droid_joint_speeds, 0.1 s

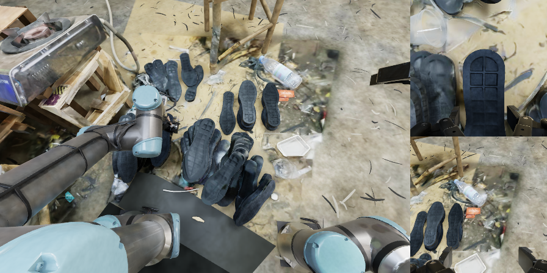R joints -73 -52 -111 -76 81 -165, 373 -373 438, 53 0 -85, 0 -100 0, 88. L joints -84 -88 -138 -36 95 -170, 402 236 55, 12 10 -99, -6 -99 -11, 67. Camera 77 11 762, 40 6 -91, 7 -100 -3

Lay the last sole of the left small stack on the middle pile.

[0.00, 0.00, 0.00, 0.00, 0.00, 0.00, 0.00, -0.04, 0.20, 0.40, -0.76, -0.07, -0.07, 0.23]
